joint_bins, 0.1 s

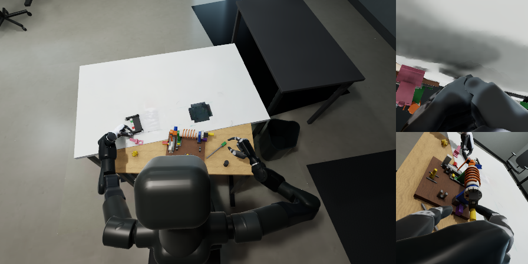R joints -21 -65 52 -14 13 -14 -35, 409 -234 166, 27 91 -30, 81 -5 59, 31, tips -22 105 164, -24 156 181, -27 98 112, -46 102 113, -63 103 107. L joints -43 34 -1 39 32 18 -40, 575 341 12, 17 -84 -51, 91 33 -24, 12, tips 47 114 157, 49 152 160, 42 111 103, 62 113 95, 77 117 89. Camera -27 -37 1125, 47 -3 -88, -4 -100 2

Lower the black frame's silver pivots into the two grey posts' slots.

128 128 128 128 128 128 128 126 128 128 128 128 128 128 128 128 128 128 128 128 128 128 128 128 131 125 116 131 134 121 0 128 128 128 128 128 128 128 128 128 128 128 128 128 128 128
